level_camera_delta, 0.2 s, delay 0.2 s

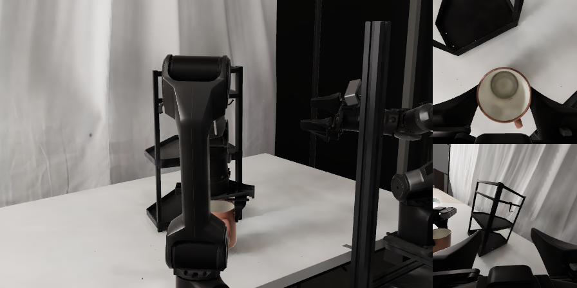R 227 246 1293, -93 -5 37, 36 -35 86, 99. L 0 431 1112, 5 92 39, 99 0 -13, 83. Camera 520, 0 24 97, 100 0 0

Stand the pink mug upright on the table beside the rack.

R502500505500503500501 L492520501500495500483
